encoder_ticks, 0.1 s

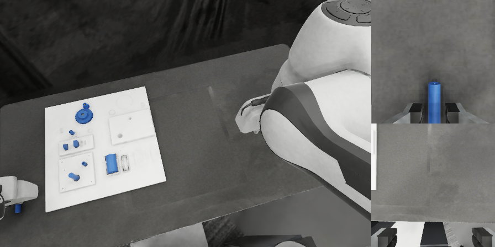R joints 1 -37 -1 -158 -1 119 46, 325 -249 316, -4 -1 -100, -1 -100 1, 77. L joints 25 27 3 -139 -7 166 83, 416 488 35, 0 0 -100, -4 -100 0, 22. Camera 167 8 790, 41 -12 -90, -30 -95 -1
2056,1623,2042,247,2039,3400,2572,77,2333,2359,2088,472,1965,3934,2991,22

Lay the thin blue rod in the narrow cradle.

2056,1623,2042,247,2039,3400,2572,78,2337,2371,2085,474,1963,3944,2994,24
